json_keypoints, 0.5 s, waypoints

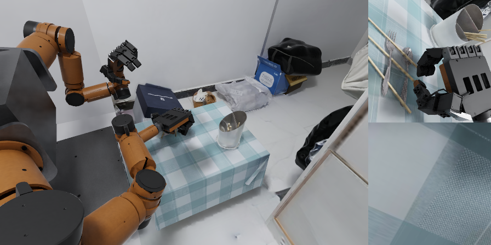R 501 -5 29, 13 -7 -99, -96 24 -14, 25, tips -95 -80 143, -88 -103 145, -63 -119 143, -37 -90 43, -19 -109 35. L 340 167 305, 29 -82 -50, 59 -26 77, 84, tips -95 67 155, -127 154 153, -103 174 151, -37 90 43, -19 109 35. Camera 223 -673 794, 30 65 -70, 91 -42 0
{"right": {"points": [485.4, 4.0, 147.4, 522.1, -10.0, 31.8, 478.9, 1.0, 25.5], "thumb": [-95.2, -80.1, 142.7], "index": [-87.7, -103.2, 145.2], "middle": [-63.0, -118.7, 143.0], "ring": [-37.0, -90.1, 42.6], "little": [-18.8, -108.8, 34.8]}, "left": {"points": [305.7, 265.3, 365.5, 371.0, 153.7, 345.4, 309.6, 181.0, 265.5], "thumb": [-95.4, 67.0, 154.9], "index": [-126.9, 153.9, 152.5], "middle": [-103.0, 174.3, 150.7], "ring": [-36.6, 90.4, 42.9], "little": [-18.8, 109.4, 34.7]}}

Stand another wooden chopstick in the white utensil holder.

{"right": {"points": [485.5, 4.1, 129.0, 521.7, -10.0, 13.3, 479.2, 0.8, 7.2], "thumb": [-95.5, -80.3, 142.5], "index": [-88.2, -103.8, 145.4], "middle": [-63.1, -119.0, 143.1], "ring": [-37.1, -90.2, 42.3], "little": [-19.1, -109.2, 34.7]}, "left": {"points": [305.6, 265.2, 365.5, 370.8, 153.6, 345.3, 309.7, 180.8, 265.7], "thumb": [-94.7, 67.8, 154.2], "index": [-127.2, 154.2, 152.4], "middle": [-103.6, 175.0, 150.5], "ring": [-36.6, 90.4, 43.0], "little": [-18.8, 109.4, 34.8]}}
